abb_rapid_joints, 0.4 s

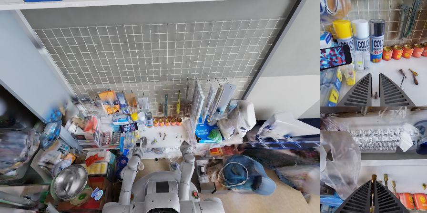R joints -62 25 0 -127 136 59 -24, 559 -219 33, 77 -7 -63, 6 100 -3, 5. L joints 64 7 7 -138 -10 61 6, 574 143 122, 87 -14 -47, -16 -99 0, 16. Camera -51 -10 1281, 65 0 -76, -4 -100 -3
T_ROB_R: MoveAbsJ [-62.1,24.6,-0.5,-127.5,136.2,59.3,-23.7], vmax, fine, tool0;
T_ROB_R: g_MoveTo 5.0;
T_ROB_L: MoveAbsJ [63.6,7.4,7.4,-138.2,-9.9,61.2,6.0], vmax, fine, tool0;
T_ROB_L: g_MoveTo 16.4;

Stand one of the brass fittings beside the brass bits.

T_ROB_R: MoveAbsJ [-60.6,21.7,1.5,-125.3,145.3,59.5,-17.9], vmax, fine, tool0;
T_ROB_R: g_MoveTo 0.0;
T_ROB_L: g_MoveTo 18.1;
